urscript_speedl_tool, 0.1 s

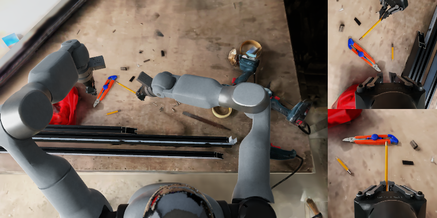R -127 1212 502, -45 86 24, 47 0 88, 6. L -290 1066 445, 0 100 0, 29 0 -96, 17. Camera 1257, 1 94 33, 100 -1 0

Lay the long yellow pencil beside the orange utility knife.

speedl(in_tool([-0.002, 0.000, 0.003, 0.00, 0.00, 0.00]), a=5) # right
rq_move(255) # right
speedl(in_tool([0.000, 0.000, 0.000, 0.00, 0.00, 0.00]), a=5) # left
rq_move(213) # left
